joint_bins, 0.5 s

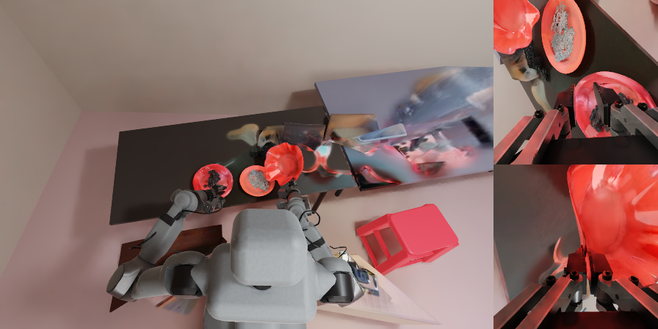R joints -59 67 5 117 -95 -17 -62, 539 -177 118, 84 -10 -54, 54 35 77, 6. L joints 63 -41 -21 -124 37 -5 59, 453 172 150, 58 -40 -71, -58 40 -71, 21. Camera -119 34 1328, 52 2 -85, 4 -100 0

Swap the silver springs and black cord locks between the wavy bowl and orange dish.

130 126 181 115 212 147 117 0 128 128 128 128 128 128 128 54
